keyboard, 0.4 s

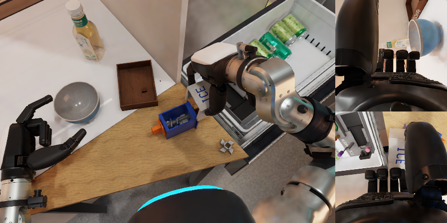R 78 493 267, -46 86 -21, -42 0 91, 72, tips -67 55 190, -70 145 196, -56 85 122, -74 95 117, -93 101 109. L -236 467 197, 68 -17 72, 74 13 -66, 97, tips -25 -37 201, -26 -152 207, -29 -83 134, -49 -88 131, -70 -93 128. Camera 630, 0 91 41, 100 0 0

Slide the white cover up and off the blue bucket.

R> r2 w1 x15
